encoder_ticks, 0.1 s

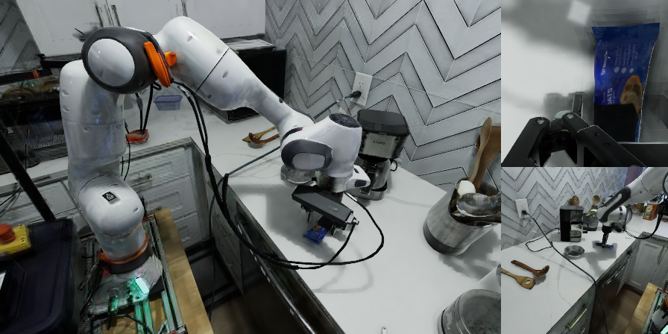R joints 19 13 -42 -123 13 133 -54, 521 -211 10, 0 0 -100, -38 93 0, 72. Camera 121 -558 579, 36 73 -58, 89 -45 -2
2268,2191,1565,654,2192,3560,1436,72

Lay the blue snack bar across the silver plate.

2268,2191,1565,654,2192,3560,1436,35
